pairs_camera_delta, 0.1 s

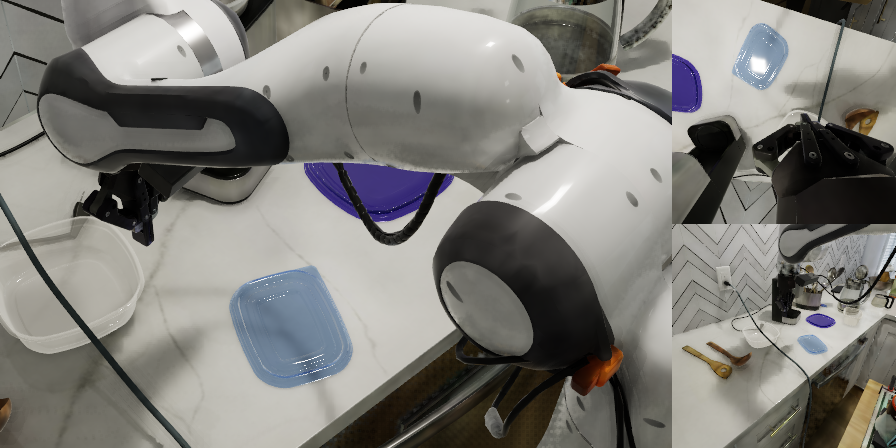R -197 8 1208, -1 71 70, -58 57 -58, 0. Camera 1053, 0 -68 -73

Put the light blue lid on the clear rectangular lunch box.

position x=-29 y=-11 z=+32 rotation rx=+1.4 ry=-1.3 rz=-2.0 grip=-1
